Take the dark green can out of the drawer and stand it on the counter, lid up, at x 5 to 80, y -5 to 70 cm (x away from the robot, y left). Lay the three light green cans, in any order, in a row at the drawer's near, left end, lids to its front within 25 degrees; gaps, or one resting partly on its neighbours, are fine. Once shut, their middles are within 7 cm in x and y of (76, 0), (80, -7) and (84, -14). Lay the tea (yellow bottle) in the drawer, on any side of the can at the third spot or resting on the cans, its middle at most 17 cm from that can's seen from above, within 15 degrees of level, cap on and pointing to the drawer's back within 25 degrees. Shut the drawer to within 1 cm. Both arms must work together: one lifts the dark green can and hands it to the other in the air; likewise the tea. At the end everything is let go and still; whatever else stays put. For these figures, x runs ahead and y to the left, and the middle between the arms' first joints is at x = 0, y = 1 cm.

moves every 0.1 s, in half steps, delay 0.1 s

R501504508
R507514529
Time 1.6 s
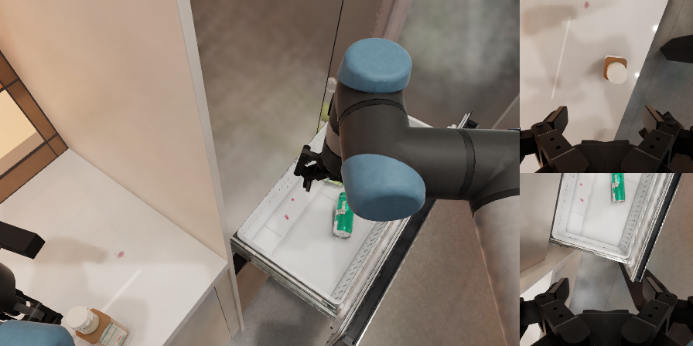C557 R533648334501600501595500467085 L415651285498600499595501469085

R515534563498498498500
R527558602496498496500
R539590641493496495500
R550624672491496493500
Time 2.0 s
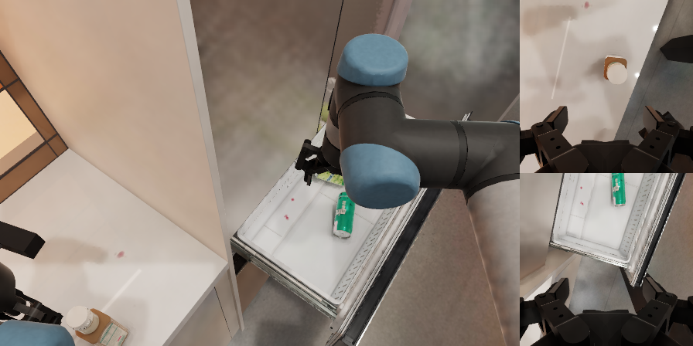C557 R534651341501600501595499468085 L415651285498600499595501469085

R563662694489496491500
R552636653491496493500
R561666658491496493500
R569698660489496493500
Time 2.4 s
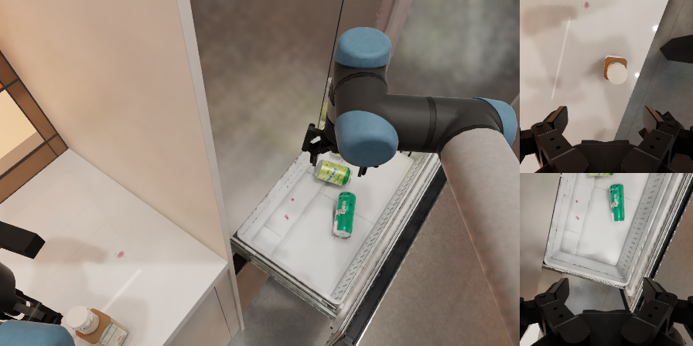C557 R541667362504600497595495470085 L415651285498600499595501469085

R557664625491496495500
R566702628489496493500
R573736621489496493500
R560694592491496493500
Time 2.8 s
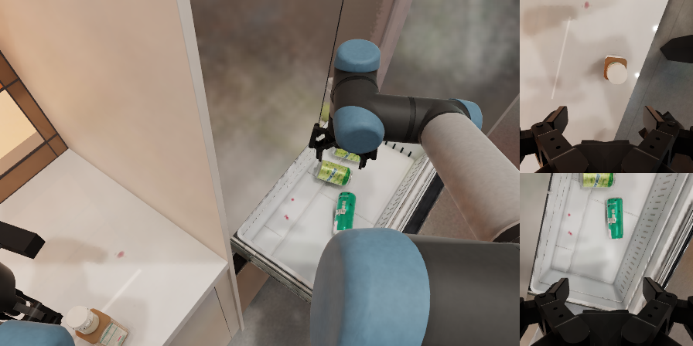C557 R548688379507600493595491472085 L415651285498600499595501469085

R567728585489496493500
R570750571489494493500
R556702550491496495500
R559724540489496495500
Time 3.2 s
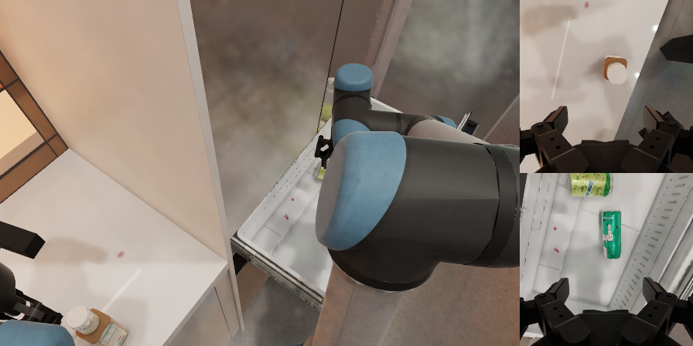C557 R556715390510599489596488474085 L415651285498600499595501469085

R557730524489496495500
R555738510489496495500
R552730499489496495500
R543698489492496497500
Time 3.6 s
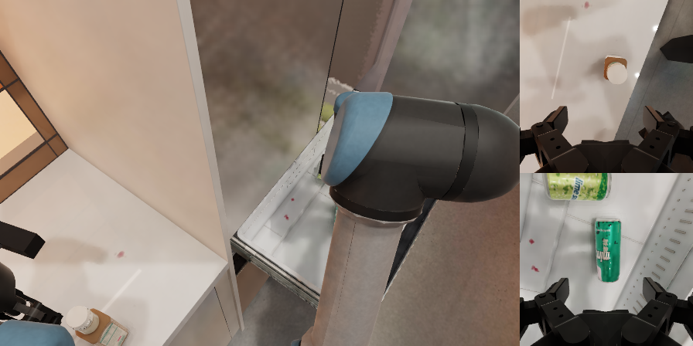C557 R562741394512598486596485476085 L415651285498600499595501469085

R533650484494498499500
R521600486
R513558489
R507532493
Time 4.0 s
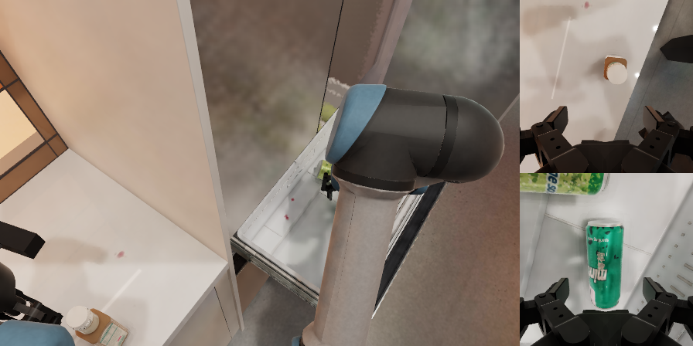C557 R566761393513598483596483478085 L415651285498600499595501469085

R504516496
R504510496
R502506496
R502504498
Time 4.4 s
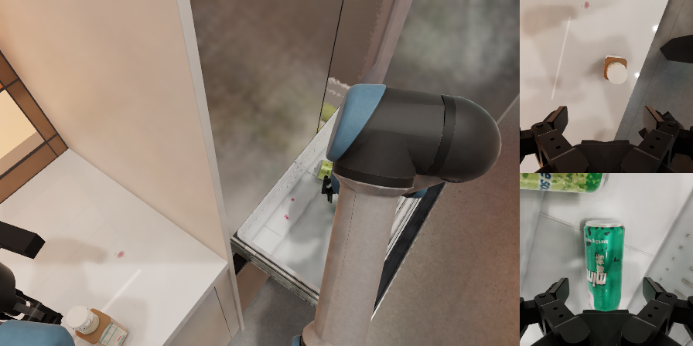C557 R567764393513598483596483478085 L415651285498600499595501469085

hold
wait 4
R500508500
R502518500
R502528500
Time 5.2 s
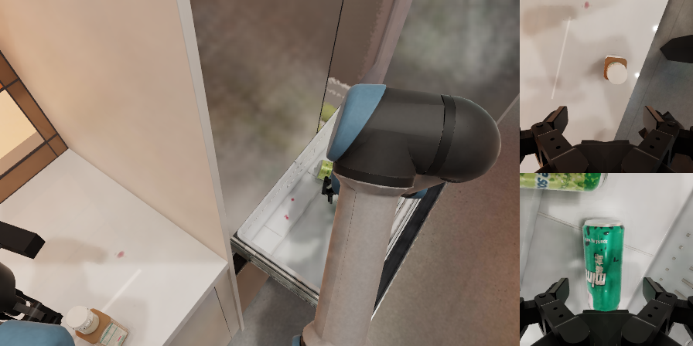C557 R567764393513598483596483478085 L415651285498600499595501469085

R504536500
R504540500
R504542500
R504542500
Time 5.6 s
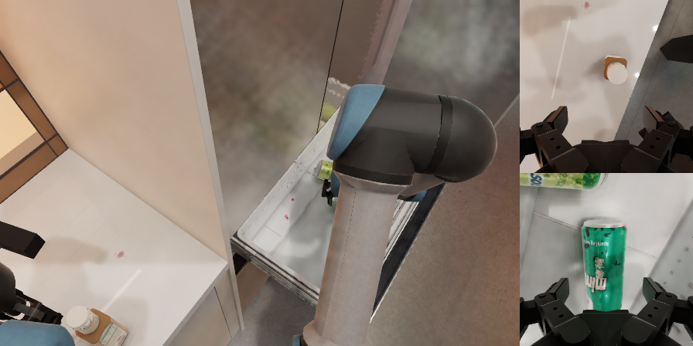C557 R568768392513598483596483478085 L415651285498600499595501469085

R504542502
R506542501
R506542501
R506542499
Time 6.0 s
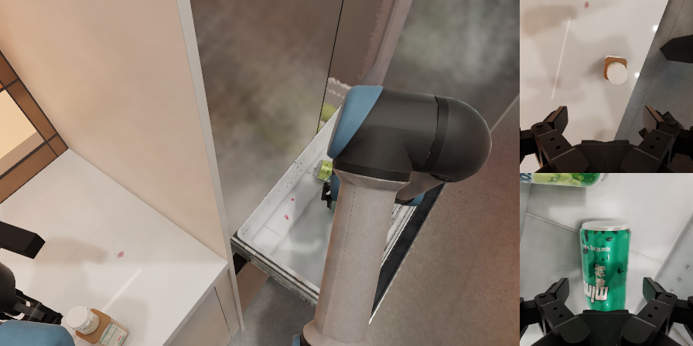C557 R568773392513598483596483478085 L415651285498600499595501469085

R508542499
R506536499
R506530501
R504524502
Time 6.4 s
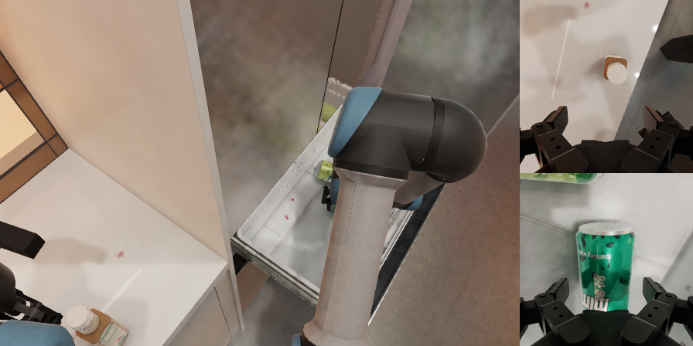C557 R569778392513598483596483478085 L415651285498600499595501469085

R504520502
R502514502500500498460
R502510500500500498460
R502506500500500500460
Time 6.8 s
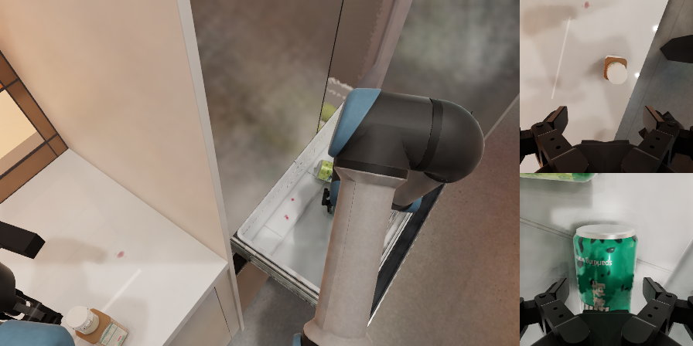C557 R569781392513598482596483478085 L415651285498600499595501469085

R500504500
R500502502500500500460
R498502502500500500470
R498490502500500500475
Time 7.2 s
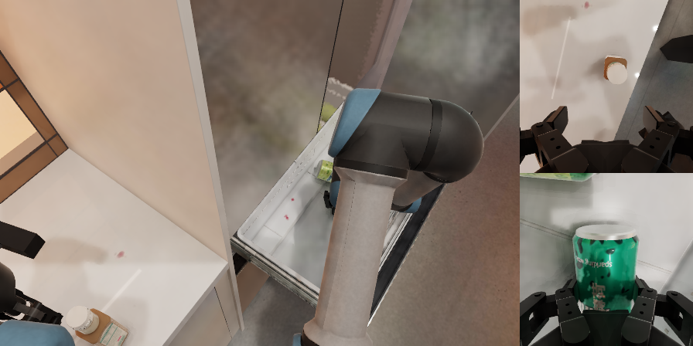C557 R570781392514597482596483478056 L415651285498600499595501469085

R496480500500500500475
R496468500500500500475
R494458501
R494452503
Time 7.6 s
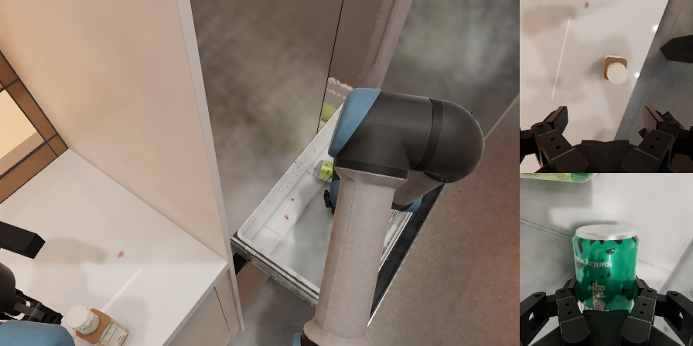C557 R570780392514597482596483478056 L415651285498600499595501469085

R494450503
R492448503
R492448503
R492448501
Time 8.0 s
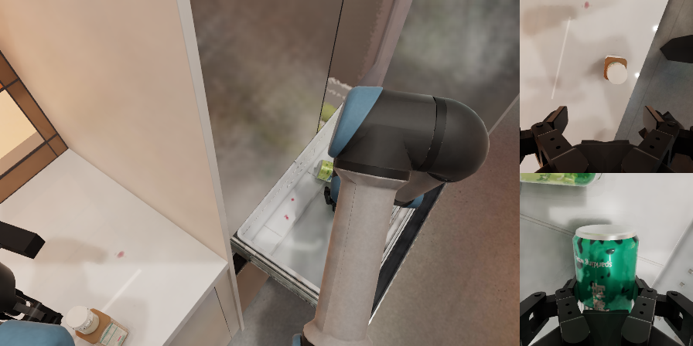C557 R569775392514597482596482478056 L415651285498600499595501469085

R492446501
R494458501
R496468500
R496480502
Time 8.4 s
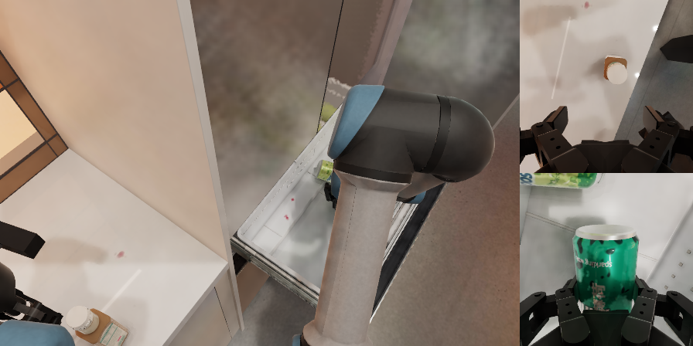C557 R569770392514597482596482478056 L415651285498600499595501469085

R496486502
R496490502
R496492500
R498494500
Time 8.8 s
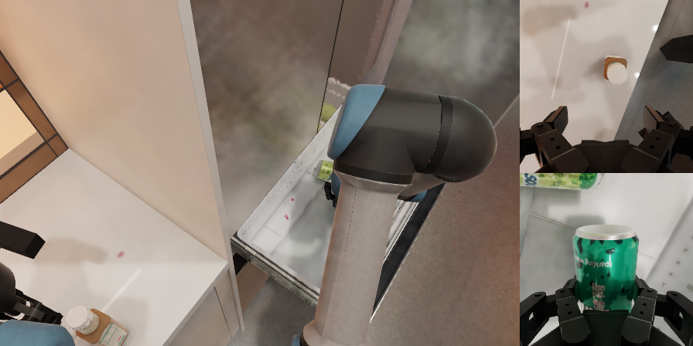C557 R568768392514597482596482478056 L415651285498600499595501469085

hold
hold
hold
hold
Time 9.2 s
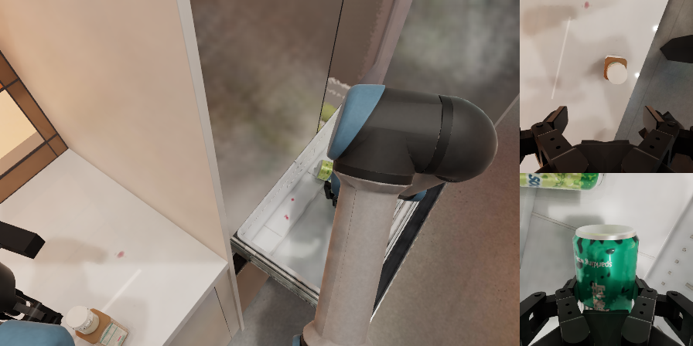C557 R568767392514597482596483478056 L415651285498600499595501469085

R496496496500502502490
R480480484499506506490
R456454464497514514490
R425420438495524525490
R392386409492534535490
R360354378487544544490
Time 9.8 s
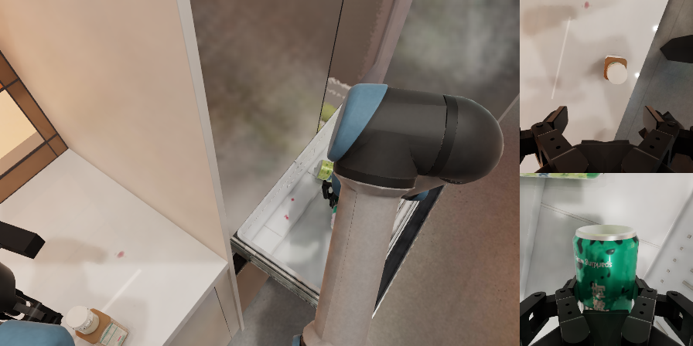C557 R563762389508598481595487473056 L415651285498600499595501469085

R333328347483554552490
R364362374484544542490
R350350351481550544490
R335340330475556547490
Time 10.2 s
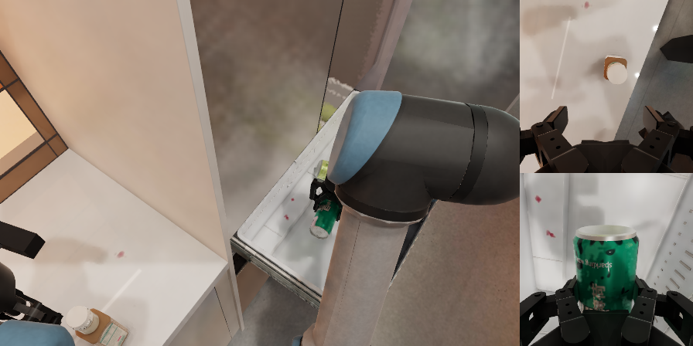C557 R546744373485596476589503455056 L415651285498600499595501469085

R366372359478544539490
R348358335472552543490
R336350318467558548490
R368382353472548537490
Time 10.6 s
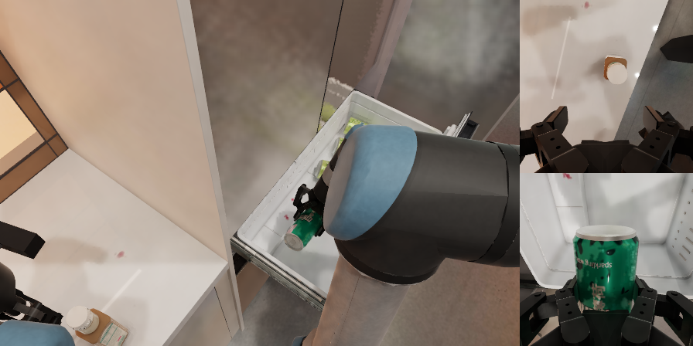C557 R529727355463589473577513437056 L415651285498600499595501469085

R354374336466554542490
R351376329462556542490
R383404364469544533490
R378404356464548536490
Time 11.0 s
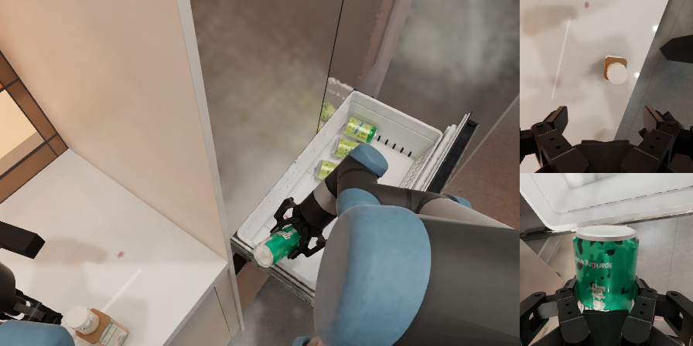C557 R511712335442577472558515420056 L415651285498600499595501469085

R383412360462548536490
R385418361460550538490
R394428372460546536490
R412442393465540532490
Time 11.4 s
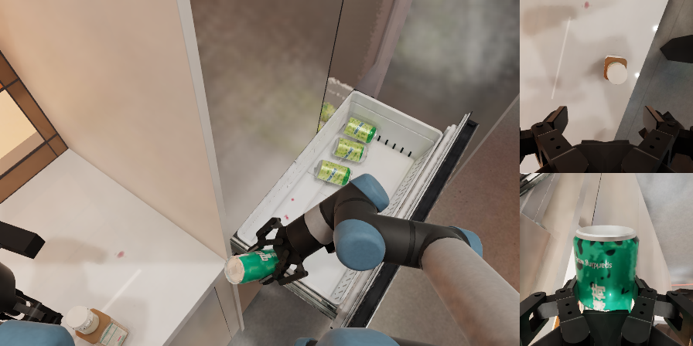C557 R497700318426563475539509409056 L415651285498600499595501469085

R435460422472530523490
R459476450482520516490
R477486472489512509490
R489494487494506505490
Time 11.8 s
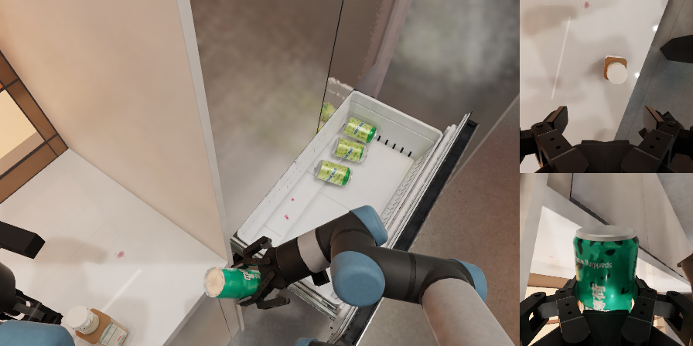C557 R488695308417552479526501403056 L415651285498600499595501469085

R495496494
hold
hold
hold
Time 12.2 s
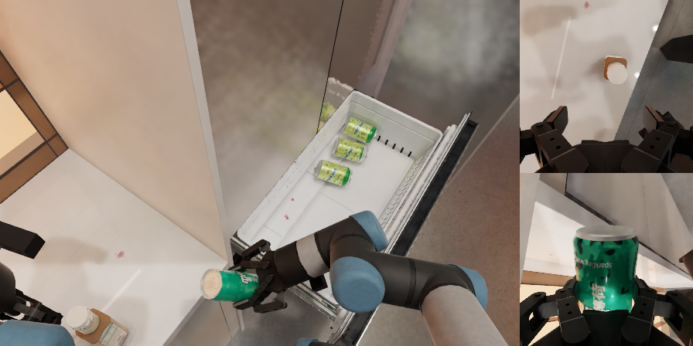C557 R487694306416550479524500403056 L415651285498600499595501469085

L507504505502502498500
L522514518503510494500
L548528539508522485500
L579546560514536476500
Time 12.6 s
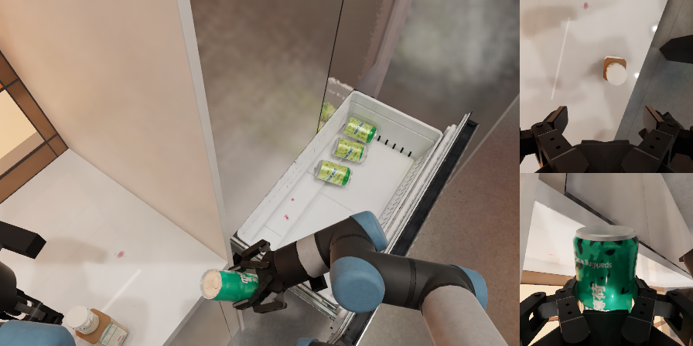C557 R487694306416550479524500403056 L416651285499600499595500468085

L611560579521550468500
L640572590528564461500
L664576591534574456500
L684576585539582454500
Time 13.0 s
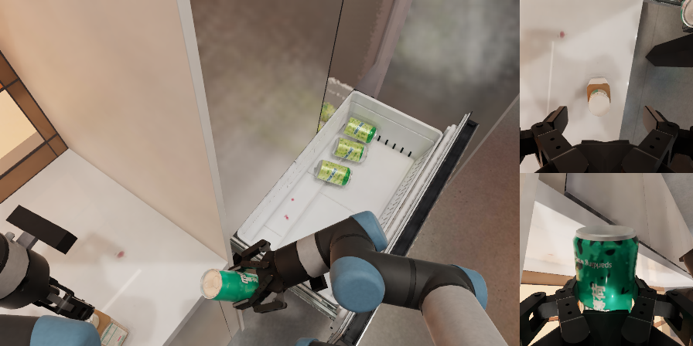C557 R487694306416550479524500403056 L427658294512599505587493451085

L693570572543588451500
L695562554545590451500
L687552535547588453500
L673542516546582457500
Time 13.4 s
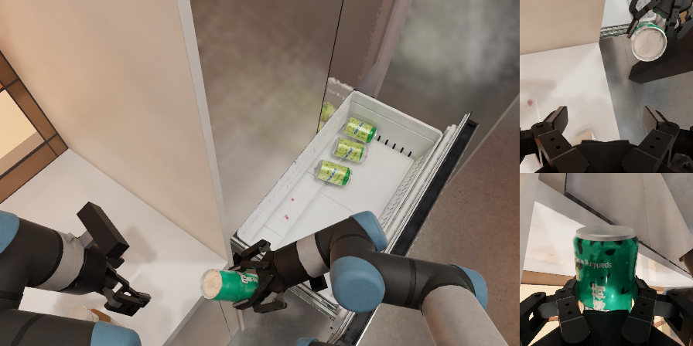C557 R487694306416550479524500403056 L450667303534593514562488422085

L651530500542572461500
L624522491537560468500
L591514488528544475500
L559508490518530484500
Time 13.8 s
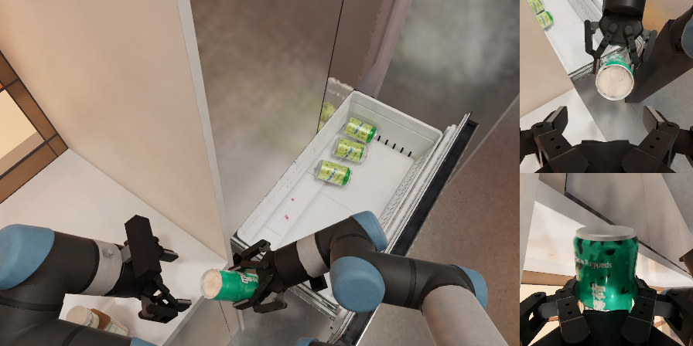C557 R487694306416550479524500403056 L468671304554583515534496406085

L533504492511518491500
L518500496506510495500
L508500499504504498500
L504500500
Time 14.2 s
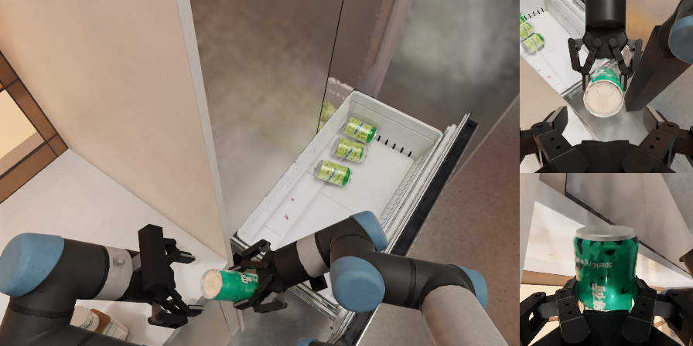C557 R487694306416550479524500403056 L473672303559579515525500403085

hold
hold
hold
hold
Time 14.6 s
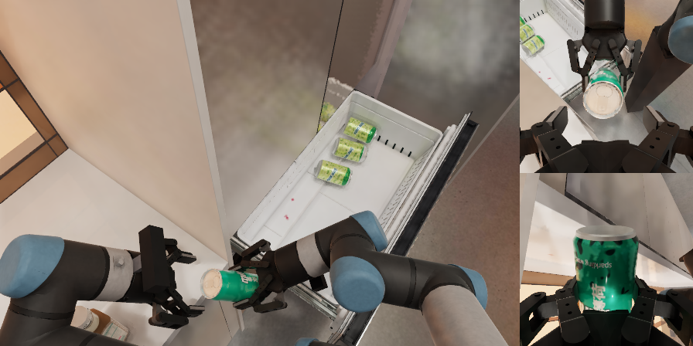C557 R487694306416550479524500403056 L474672303560579515524500403085

hold
L506508503498500500485
L515518504498500500485
L521526506498500500485
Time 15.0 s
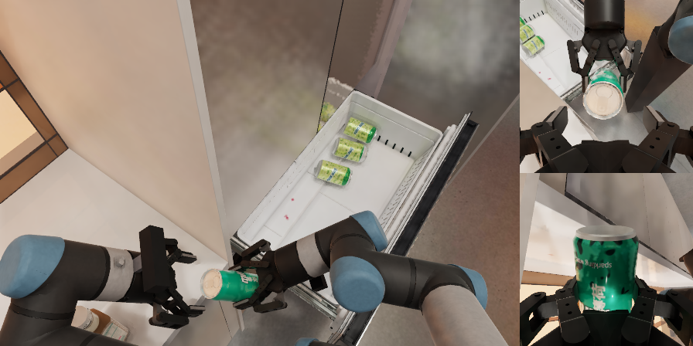C557 R487694306416550479524500403056 L474672303560579515524500403085

L525532505
L527536507500500500491
L527538507
L527538507
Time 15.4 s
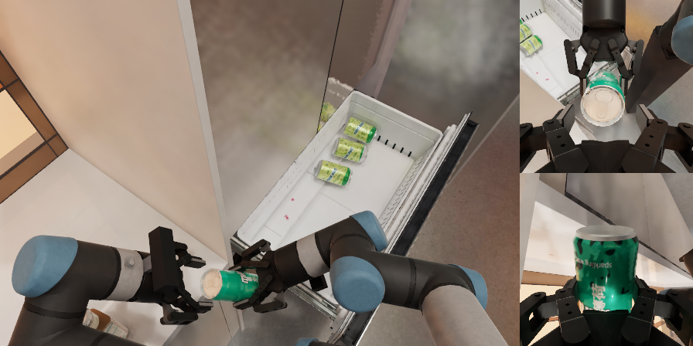C557 R487694306416550479524500403056 L477676304560579515524500403070

L527538507
L527538507
L527538507
L523532506
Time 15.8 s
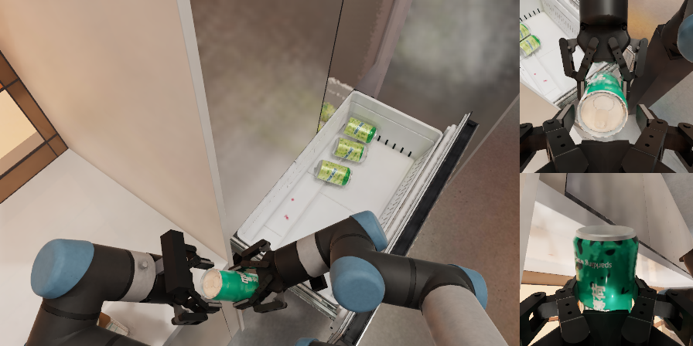C557 R487694306416550479524500403056 L480680305560579515524500403070

L519526504
L515522504
L510518503
L508514503500500500489
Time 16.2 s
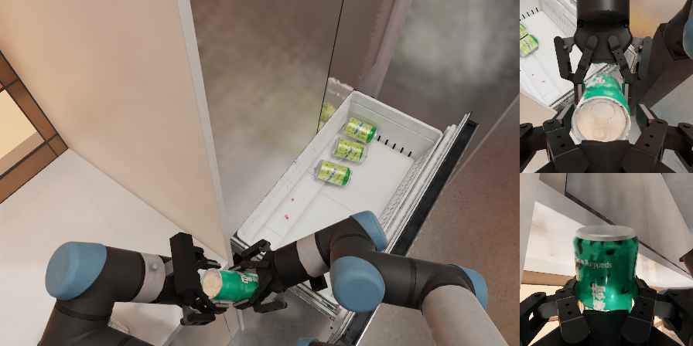C557 R487694306416550479524500403056 L483683305560579515524500403070

L504510504500500500489
L504506502500500500485
L502504502500500500485
L502504502500500500485
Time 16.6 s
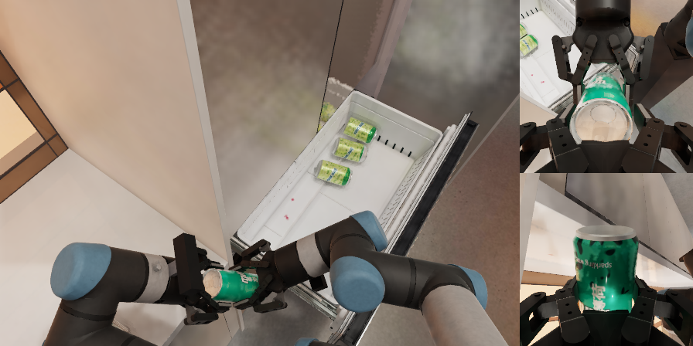C557 R487694306416550479524500403056 L484685306560579515524500403062

R500500500 L500500500500500500492
R500500500 L500500500500500500494
L500500500500500500495
L500500500500500500495
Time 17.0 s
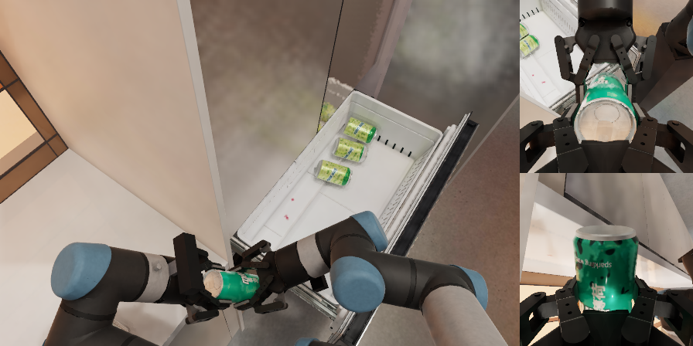C557 R487694306416550479524500403056 L484685306560579515524501403056

R496498502 L500502498498500500489
R494498503 L502502498498500500489
R496498502500502500530 L502502498498500500474
R496498502500502500530 L502504498498500500474
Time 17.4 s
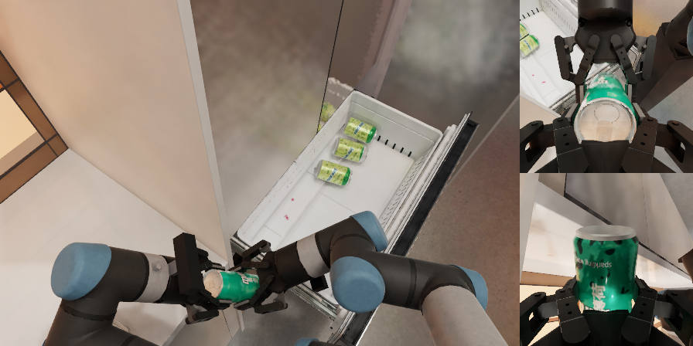C557 R487694306416550479524500403056 L484685306560579515524501403056

R496498502500502502530 L502502498498500500474
R498496502500500502530 L502502498
R504490504500500502525 L502502498
R515484504500500500510
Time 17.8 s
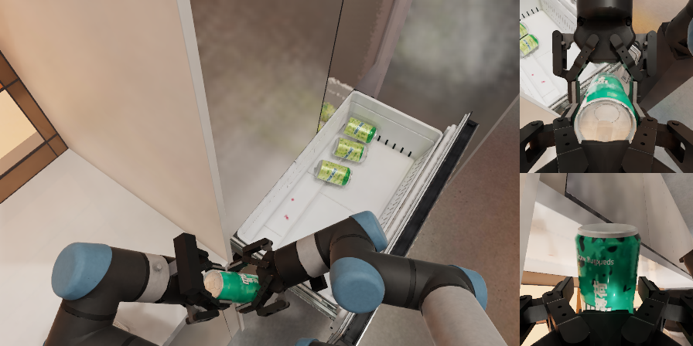C557 R487694306416550479524500403080 L484685306560579515524500403056

R521478506 L494492497
R527474507 L487482495
R529472507 L481474496
R531470507 L476466497
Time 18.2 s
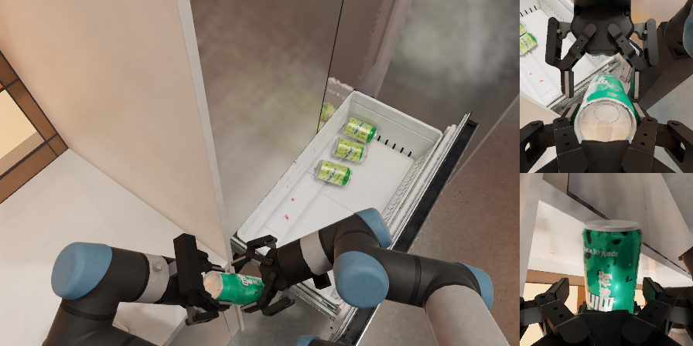C557 R489692307416550480524500403085 L483685305560579514524499403056

R533470507 L474462497
R533470507 L472458497
R533468507 L472458497
R533468507 L472456497
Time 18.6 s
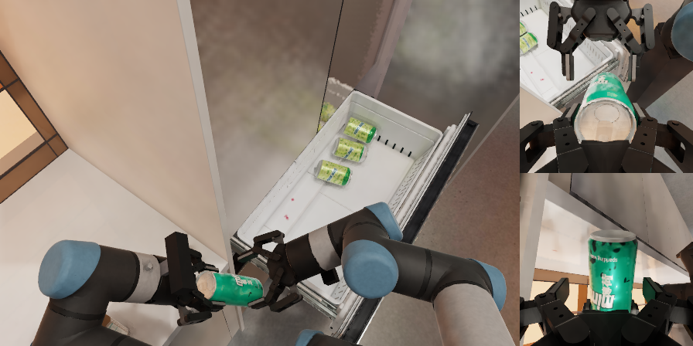C557 R492688308416550480524500403085 L481682304560579514524499403056

R524476503 L478464498
R518484502 L482470500
R510492501 L486476501
R506496499 L490480503
